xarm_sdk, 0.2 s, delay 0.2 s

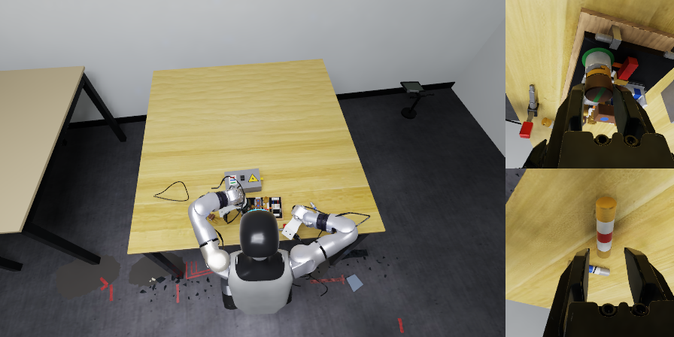R 242 -198 50, 26 -21 -94, 62 78 0, 30. L 282 33 62, 7 -33 -94, 98 22 -1, 25. Camera -199 20 1181, 53 -1 -85, -3 -100 -1
right.set_servo_cartesian([242.4, -198.2, 50.3, 179.8, 19.5, 141.3])
right.set_gripper_position(315)
left.set_servo_cartesian([281.9, 33.4, 62.2, -179.5, 19.6, 102.9])
left.set_gripper_position(256)

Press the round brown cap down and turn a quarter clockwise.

right.set_servo_cartesian([250.6, -204.7, 17.4, 180.2, 19.6, 140.8])
left.set_servo_cartesian([280.6, 34.8, 66.0, -179.3, 19.4, 102.9])
left.set_gripper_position(394)
